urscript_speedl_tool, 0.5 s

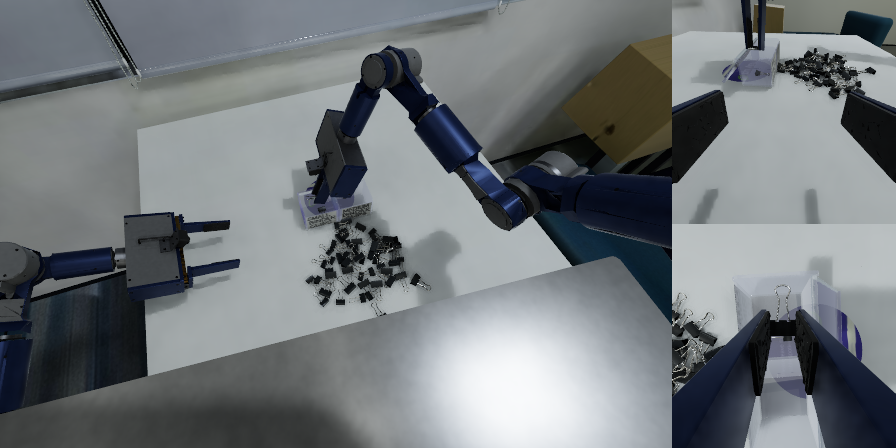R -38 582 434, -33 94 -7, -22 0 97, 17. L -219 570 303, 87 35 34, 36 0 -93, 86. Base. Head -14 58. Camera 655, 0 85 52, 100 0 0

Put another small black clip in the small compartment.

speedl(in_tool([-0.019, 0.000, 0.052, 0.00, 0.01, 0.00]), a=5) # right
rq_move(242) # right
speedl(in_tool([0.000, 0.000, 0.000, 0.00, 0.00, 0.00]), a=5) # left
rq_move(0) # left
set_base([0.000, 0.000, 0.000])
set_head([0.00, 0.00])
